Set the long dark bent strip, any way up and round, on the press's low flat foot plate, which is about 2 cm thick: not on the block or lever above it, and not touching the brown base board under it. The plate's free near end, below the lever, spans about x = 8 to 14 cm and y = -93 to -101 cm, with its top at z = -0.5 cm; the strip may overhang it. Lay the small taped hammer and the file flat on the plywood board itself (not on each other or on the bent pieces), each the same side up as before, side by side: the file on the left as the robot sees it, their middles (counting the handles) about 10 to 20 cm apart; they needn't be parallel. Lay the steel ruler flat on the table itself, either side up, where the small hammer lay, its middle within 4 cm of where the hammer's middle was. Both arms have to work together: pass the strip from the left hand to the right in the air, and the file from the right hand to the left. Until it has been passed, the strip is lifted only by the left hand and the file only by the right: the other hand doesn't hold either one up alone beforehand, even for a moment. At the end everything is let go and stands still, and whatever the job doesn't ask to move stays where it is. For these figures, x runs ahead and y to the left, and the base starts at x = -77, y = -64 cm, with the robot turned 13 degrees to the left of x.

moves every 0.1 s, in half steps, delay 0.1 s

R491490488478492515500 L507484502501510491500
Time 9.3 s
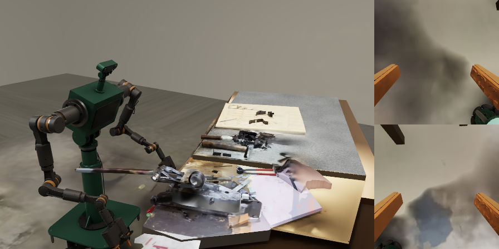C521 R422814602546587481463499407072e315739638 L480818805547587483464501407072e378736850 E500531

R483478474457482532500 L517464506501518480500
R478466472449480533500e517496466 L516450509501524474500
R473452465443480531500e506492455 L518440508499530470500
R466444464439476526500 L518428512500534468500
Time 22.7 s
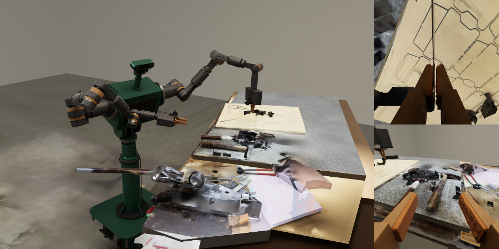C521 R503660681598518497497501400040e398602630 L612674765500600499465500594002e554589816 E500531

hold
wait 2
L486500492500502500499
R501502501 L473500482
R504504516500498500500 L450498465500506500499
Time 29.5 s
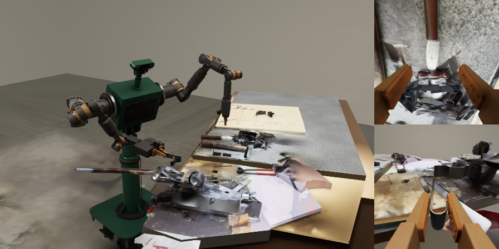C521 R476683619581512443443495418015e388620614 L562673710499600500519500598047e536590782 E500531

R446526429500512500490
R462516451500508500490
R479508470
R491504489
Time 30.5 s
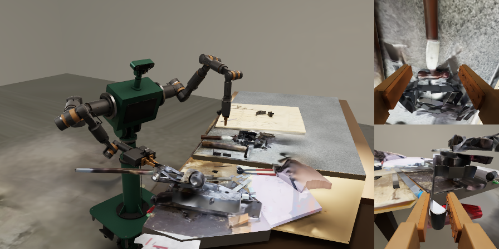C521 R466688604576511436437495423015e378624608 L562674710499600500519500598047e536590782 E500531

R508506463503504500490 L490542496
R511506446503506500490 L487558493500498500500
R514506432503506497490 L487568496
R517508421503508497490 L489574497
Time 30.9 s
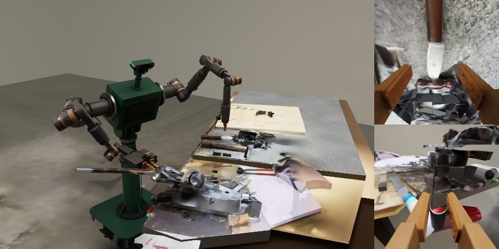C521 R468690595575512435434497425015e376624607 L561684709499600499518501598047e537592781 E500531

R514506421503508497490 L493564499
R510506425503506497490 L494550500500498500500
R504508434 L497532500500498500460
R501506439501502499490 L499520501500500500460
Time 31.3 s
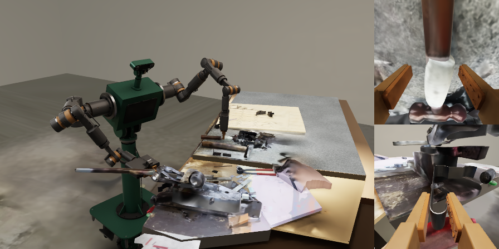C521 R471691579572513431431500428015e373624606 L559696708499600499517501599042e539595778 E500531

R498508448504502499490 L499510501500500500463
R496508456506500497490 L500502500500500500474
R494510469e479512490 L500500500500500500479
R494510477504500499490 L500500500500500500479
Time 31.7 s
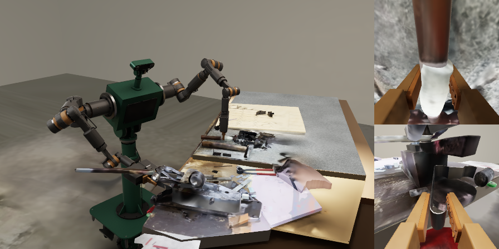C521 R471693568572513432431503428015e369625604 L559697708499600499517501598022e539596778 E500531

R496508487 L500500500500500500479
R499504493
hold
hold
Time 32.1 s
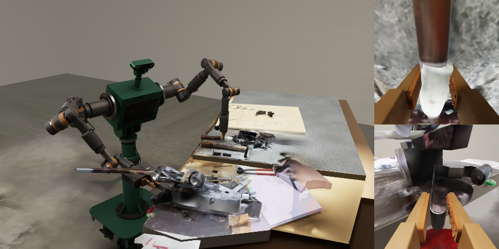C521 R470694566572514432431505428015e367627603 L559697708499600499517501598022e539596778 E500531

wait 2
L500492500
R501504499 L501484501
R504506499499502499490 L514466514
R506508500 L524450524
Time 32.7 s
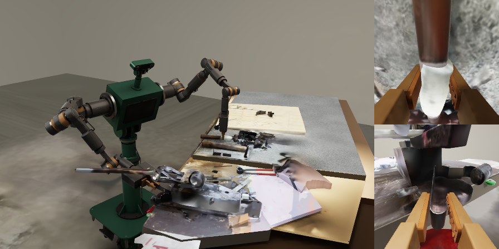C521 R470695565571514431430505429015e368627603 L559696709499600500518500598022e539595779 E500531

R507508501499502499514 L543442542
R506506500497504500513 L558438560
R503504500499502501508 L571450573
R503502500 L578464583
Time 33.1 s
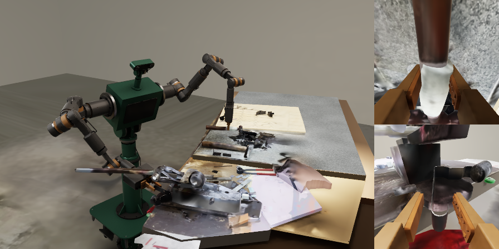C521 R470696565570513430429505430028e370629604 L569684720499600500518500598022e543590789 E500531

L584480591500498500490
L587492591
R497500503 L586498593
R496500504 L584502591
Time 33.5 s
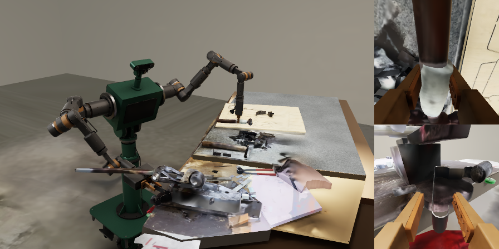C521 R470696565570513429429505430028e370629604 L587681739500600500518500598022e550589804 E500531

R489498511 L578508586
R480498520 L573512580
R471496530 L557510562500498500490
R463490537 L544510546
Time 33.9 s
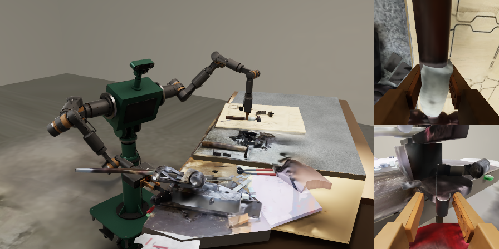C521 R468696569570513430429505430028e369629603 L604683758499600500517500598022e557592816 E500531

R465488536 L527506527
R468490530 L511504514
R479494518 L504500504
R489496511
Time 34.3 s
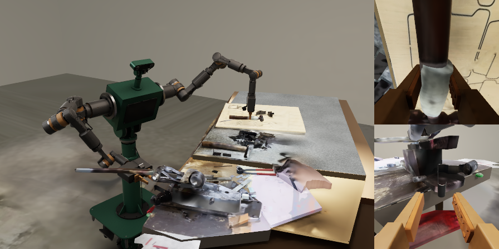C521 R461694576570513430429505430028e365627603 L609684764500600500517500599022e559594820 E500531

R496498504
hold
hold
hold
